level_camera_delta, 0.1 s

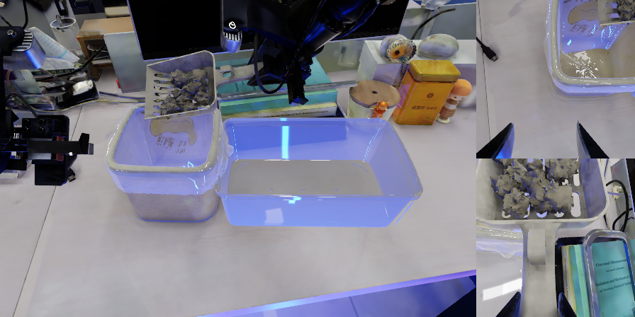R 18 232 399, -58 75 33, -3 -42 91, 21. L -211 234 241, 3 74 67, 100 0 -4, 45. Camera 473, -2 71 70, 100 2 0

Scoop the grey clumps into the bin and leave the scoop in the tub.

R490488510530491476479 L500500500500500500499
